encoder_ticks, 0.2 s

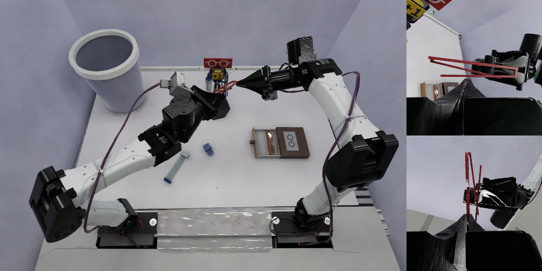R joints 10 98 97 -53 -67 102, 337 -71 358, 6 94 -33, -91 -8 -41, 3. L joints -50 76 58 14 -22 -60, 316 -13 331, 88 -46 -7, -19 -49 85, 0. Camera -112 42 851, 49 0 -87, -1 -100 0
2159,3159,3152,1441,1283,3213,3,1478,2915,2705,2205,1797,1361,0

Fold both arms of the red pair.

2159,3159,3152,1441,1283,3213,0,1501,2929,2715,2242,1825,1388,0
